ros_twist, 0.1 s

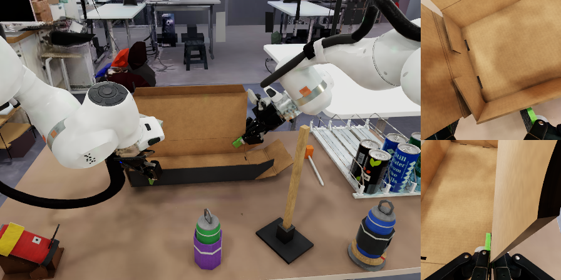R 685 -104 44, -3 78 -62, 100 6 3, 4. L 526 204 45, 43 2 -90, -33 -93 -17, 84. Camera -149 53 564, 85 -7 -52, -8 -100 0

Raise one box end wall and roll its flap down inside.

right_twist: {linear: {x: -0.003, y: 0.000, z: -0.001}, angular: {x: 0.00, y: 0.00, z: 0.00}}
right_gripper: {position: 0.000}
left_twist: {linear: {x: -0.004, y: 0.003, z: -0.002}, angular: {x: 0.00, y: 0.00, z: 0.00}}
left_gripper: {position: 0.084}
